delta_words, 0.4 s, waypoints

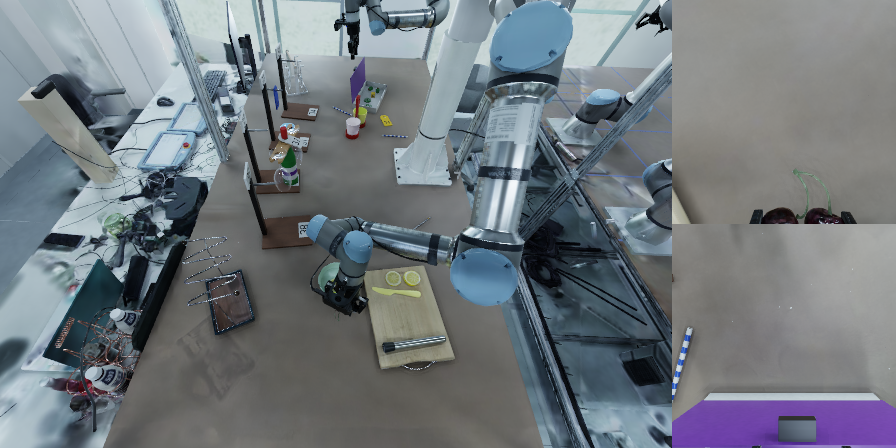R 120 755 1755, 12 99 -4, 32 0 95, 55. L 41 918 335, -9 98 -18, -89 0 45, 56. Camera 996, 2 80 59, 100 -2 0

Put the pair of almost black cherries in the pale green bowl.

R up 1 tipaway 0 close 1 L left 6 up 53 away 38 tipaway 0 close 40
